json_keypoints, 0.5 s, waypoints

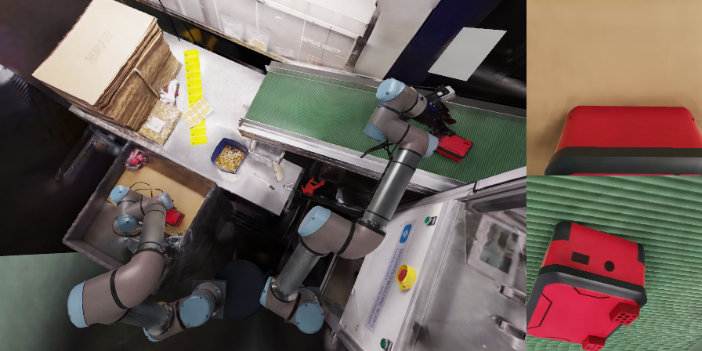R 708 -673 1232, -20 -90 -39, 98 -19 -6, 43. L 376 449 756, -20 -46 -86, 92 -40 0, 88. Camera 274 -37 2114, 24 2 -97, 6 -100 -1
{"right": {"points": [731.6, -565.5, 1278.9, 677.3, -667.3, 1233.3, 739.1, -679.2, 1229.8]}, "left": {"points": [400.2, 504.6, 859.0, 425.0, 427.5, 755.4, 326.3, 470.4, 755.7]}}

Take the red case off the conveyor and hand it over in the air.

{"right": {"points": [725.8, -582.0, 1248.2, 671.8, -683.9, 1202.7, 733.0, -695.7, 1199.3]}, "left": {"points": [399.1, 501.1, 939.6, 424.0, 424.1, 836.0, 325.4, 467.1, 836.1]}}
